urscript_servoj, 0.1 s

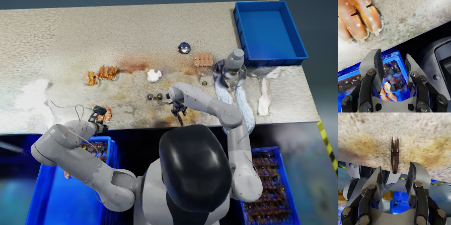R joints 3 -86 -25 -59 25 33 78, 460 -23 54, -10 -4 -99, 32 -95 1, 43. L joints -54 -51 114 -109 -22 -18 8, 383 433 95, 43 -19 -88, -39 -92 1, 38. Camera -42 47 1202, 41 0 -91, -4 -100 -1
servoj([0.0561, -1.5034, -0.4345, -1.0255, 0.4396, 0.5838, 1.3623]) # right
rq_move(167) # right
servoj([-0.9471, -0.8863, 1.9925, -1.9022, -0.3915, -0.3189, 0.1411]) # left
rq_move(178) # left

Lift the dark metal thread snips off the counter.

servoj([0.0587, -1.5005, -0.4366, -1.0308, 0.4528, 0.5869, 1.3575]) # right
rq_move(170) # right
servoj([-0.9500, -0.8933, 1.9774, -1.9146, -0.3942, -0.3030, 0.1452]) # left
rq_move(179) # left
